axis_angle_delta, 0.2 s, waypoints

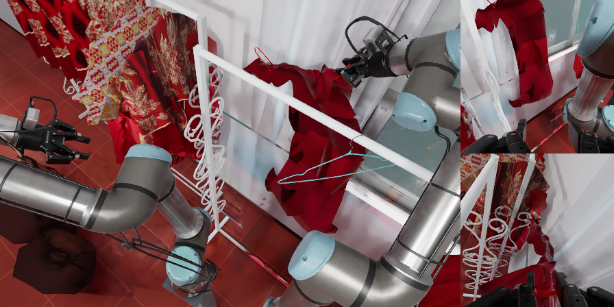R 593 34 1811, 38 63 -68, 92 -17 36, 29. L 97 607 1644, 49 -58 -65, -76 -65 0, 54. Camera -127 -2 2360, 48 26 -83, 48 -88 0

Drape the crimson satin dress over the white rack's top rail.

right position: -0.8 1.0 1.9; rotation: 0.28 -0.95 0.17 3.0; gripper: 0.0
left position: -1.6 1.5 -0.9; rotation: -0.74 -0.64 0.21 1.8; gripper: 5.4
